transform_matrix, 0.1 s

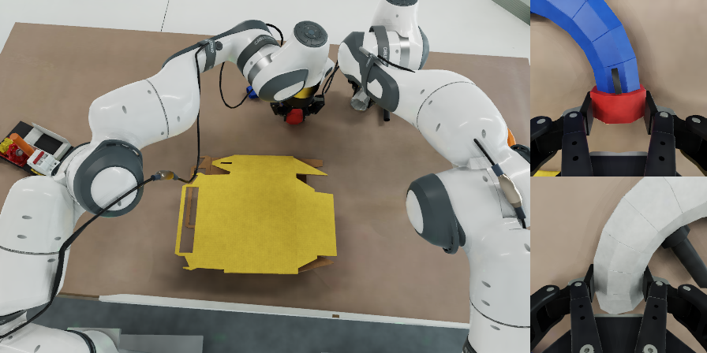R 720 -241 23, -1 -1 -100, -67 -75 1, 49. L 642 -49 26, 10 2 -99, 10 -99 -1, 48. Camera 8 1 965, 43 2 -90, 7 -100 2
right matrix: 0.746 -0.666 -0.007 0.720 -0.666 -0.746 -0.008 -0.241 0.000 0.011 -1.000 0.023; gripper: 0.049
left matrix: 0.989 0.103 0.103 0.642 0.102 -0.995 0.016 -0.049 0.104 -0.005 -0.995 0.026; gripper: 0.048

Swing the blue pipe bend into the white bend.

right matrix: 0.745 -0.667 -0.006 0.720 -0.667 -0.745 -0.007 -0.241 0.000 0.009 -1.000 0.024; gripper: 0.009
left matrix: 0.989 0.103 0.103 0.641 0.102 -0.995 0.016 -0.047 0.104 -0.005 -0.995 0.026; gripper: 0.008
